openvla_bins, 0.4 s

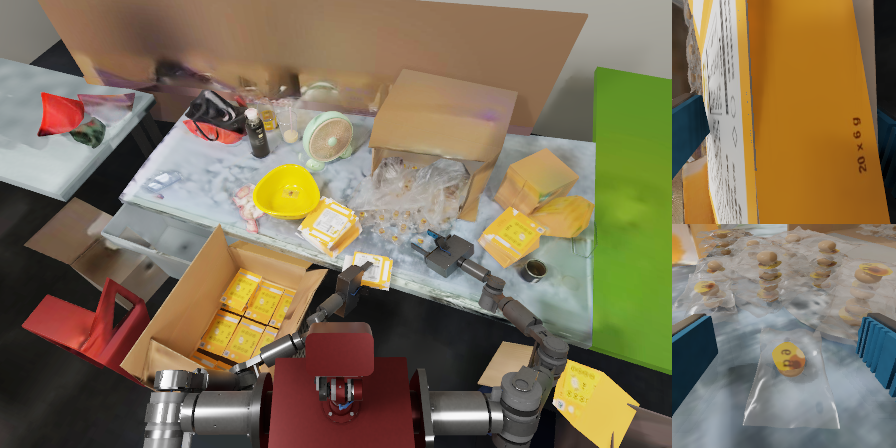R 308 56 1446, -61 -41 68, 76 -54 35, 74. L 105 174 1391, 55 -32 77, -13 88 46, 74. Camera 1264, -3 -56 -83

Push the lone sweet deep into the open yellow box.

127 128 132 128 128 126 255 128 128 128 128 128 128 255
